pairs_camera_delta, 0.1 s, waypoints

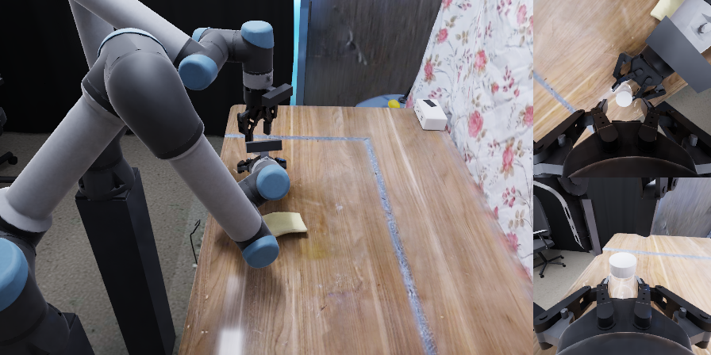R -24 -46 1263, -14 -21 97, 99 -9 13, 42. L -22 -117 1207, -1 79 61, -66 46 -60, 62. Camera 772, 0 -79 -61

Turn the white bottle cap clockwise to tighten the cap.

R: position x=+2 y=-10 z=-8 rotation rx=+0.3 ry=+0.5 rz=-0.2 grip=-39 | L: position x=+0 y=-1 z=+1 rotation rx=+0.1 ry=+0.3 rz=+0.2 grip=-1
